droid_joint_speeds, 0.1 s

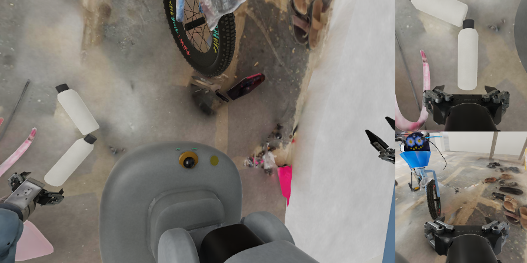R joints -108 63 85 114 24 -24 -57, 293 -451 559, 75 31 -59, 37 -93 -3, 104. L joints 92 -62 -35 -73 24 24 37, 51 450 106, -1 1 -100, -62 -79 0, 104. Camera 298 200 836, -10 -37 -92, 4 -93 37

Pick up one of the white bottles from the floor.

[0.00, 0.00, 0.00, 0.00, 0.00, 0.00, 0.00, 0.00, -0.30, -0.14, 0.15, 0.42, 0.08, -0.11, -0.15, 0.00]
